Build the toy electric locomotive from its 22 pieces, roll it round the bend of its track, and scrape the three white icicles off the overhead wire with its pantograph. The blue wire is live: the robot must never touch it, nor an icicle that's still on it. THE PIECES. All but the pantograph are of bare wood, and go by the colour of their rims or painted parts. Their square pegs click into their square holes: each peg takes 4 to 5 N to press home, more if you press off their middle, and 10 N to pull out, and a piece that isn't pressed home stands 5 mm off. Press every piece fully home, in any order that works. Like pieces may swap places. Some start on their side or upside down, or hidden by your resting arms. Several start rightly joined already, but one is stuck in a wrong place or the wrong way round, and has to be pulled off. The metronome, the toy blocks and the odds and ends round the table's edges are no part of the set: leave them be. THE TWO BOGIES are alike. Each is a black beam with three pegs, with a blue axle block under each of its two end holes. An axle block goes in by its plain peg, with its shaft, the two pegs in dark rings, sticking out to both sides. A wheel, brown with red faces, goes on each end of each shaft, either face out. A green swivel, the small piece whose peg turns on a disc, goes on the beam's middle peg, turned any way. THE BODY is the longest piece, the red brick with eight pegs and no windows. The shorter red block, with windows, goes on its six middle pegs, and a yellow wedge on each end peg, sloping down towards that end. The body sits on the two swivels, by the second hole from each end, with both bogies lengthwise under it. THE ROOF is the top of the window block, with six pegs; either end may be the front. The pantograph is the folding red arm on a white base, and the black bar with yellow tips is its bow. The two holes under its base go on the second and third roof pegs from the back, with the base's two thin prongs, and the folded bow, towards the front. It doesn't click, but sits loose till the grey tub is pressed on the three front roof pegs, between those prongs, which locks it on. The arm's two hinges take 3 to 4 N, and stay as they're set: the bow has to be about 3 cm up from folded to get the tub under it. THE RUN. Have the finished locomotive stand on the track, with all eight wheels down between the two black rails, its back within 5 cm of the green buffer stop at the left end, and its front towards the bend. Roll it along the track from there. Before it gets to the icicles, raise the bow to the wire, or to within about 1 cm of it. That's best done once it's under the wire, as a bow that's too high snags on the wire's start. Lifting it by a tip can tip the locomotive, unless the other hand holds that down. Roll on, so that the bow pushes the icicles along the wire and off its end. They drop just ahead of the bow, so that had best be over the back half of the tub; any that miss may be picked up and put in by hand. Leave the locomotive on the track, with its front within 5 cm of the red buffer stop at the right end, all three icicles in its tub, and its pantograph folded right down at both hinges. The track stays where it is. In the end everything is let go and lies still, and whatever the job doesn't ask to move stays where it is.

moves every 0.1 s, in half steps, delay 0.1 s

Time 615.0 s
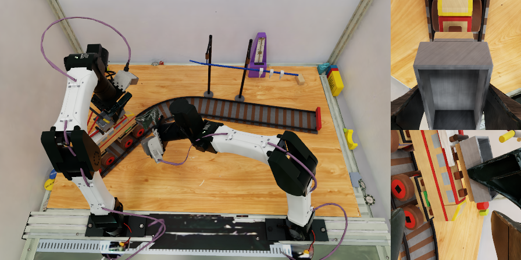C560 R447687356404526511482415549080 L425692376513598515574500433052

L501496503
L501496503
L501496503
L501496503
L499494502
L499494502
L499496502
L499496502
L502494501
L502494501
L500494500
L500494500
L500494500
L500494500
L500494500
L499494502
L500494500
L500494500
L500496500
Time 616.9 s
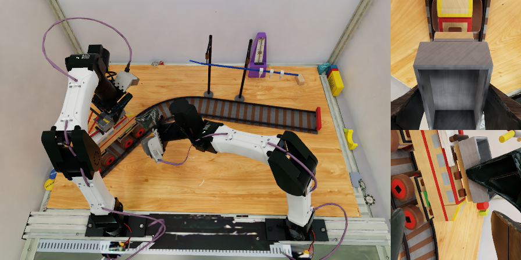C560 R447687356404526511482415549080 L425693377512598515574501433052

L500494500
L500494500
L500494500
L500494500
L500500500
L499504502498500499490
L499506502
L501508503496500500490
L500514504
L500520504494500499490
L499524506491500500490
L500520504491500500490
L500518504494500499490
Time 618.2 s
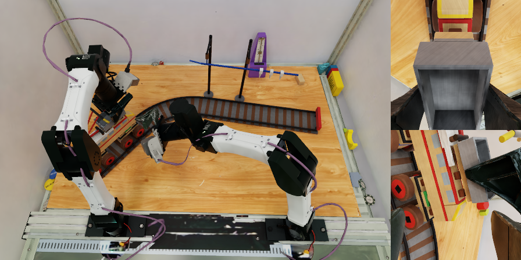C560 R447687356404526511482415549080 L425694377512598514574501433052

L500514504
L500510504
L500510504
L501512503
L501510503
L500512504
L500512504
L501512503
L501512503
L500512504
L501512503
L501512503
L501510503
L501510503
L501510503
L501512503
L501512503
L501510503
L501510503
L501512503
L501510503
L501510503
L501510503
L501510503
L501510503
